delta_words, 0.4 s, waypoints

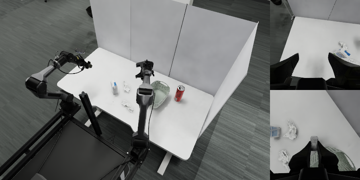R 61 1017 905, -12 94 33, 93 -1 36, 17. L -372 901 935, 26 82 52, 91 -2 -41, 89. Camera 1149, 0 79 61, 100 0 0

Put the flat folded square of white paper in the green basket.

R right 60 up 14 near 45 tipnear 1 ccw 1 tipleft 1 close 17 L right 0 tipaway 0 open 1
